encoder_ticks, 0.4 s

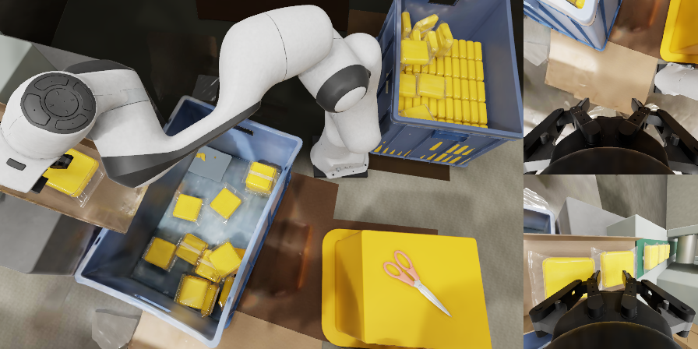R joints 16 13 12 -72 -32 119 -83, 705 -140 606, 68 -14 -72, 68 -27 68, 45. L joints 0 -40 1 -153 1 112 46, 331 387 311, 0 0 -100, -100 1 0, 85. Camera 258 96 1152, 0 -33 -94, -100 0 0
2228,2194,2180,1225,1689,3397,1103,45,2053,1590,2057,308,2054,3327,2573,85

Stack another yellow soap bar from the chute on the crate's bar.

2226,2192,2178,1211,1686,3411,1110,45,2053,1590,2057,308,2054,3327,2573,85
